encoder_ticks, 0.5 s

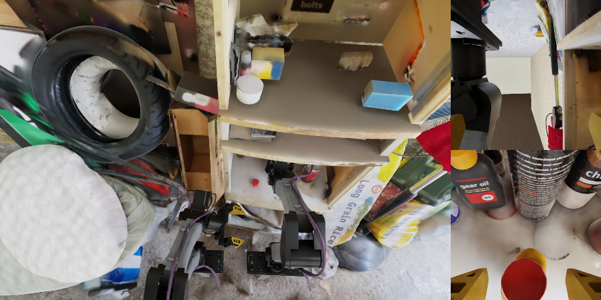R joints 1 81 45 -14 14 16, 365 -186 610, 63 -24 -74, -35 -94 0, 55. L joints -7 52 18 -43 66 -105, 107 -17 607, -2 -92 -40, 100 -3 1, 92. Camera -120 21 1482, 54 3 -84, 3 -100 -1
2060,2965,2563,1890,2209,2225,55,1966,2639,2256,1563,2800,858,92

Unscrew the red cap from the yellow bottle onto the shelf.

2064,2961,2564,1880,2216,2229,0,1966,2639,2256,1563,2800,858,93
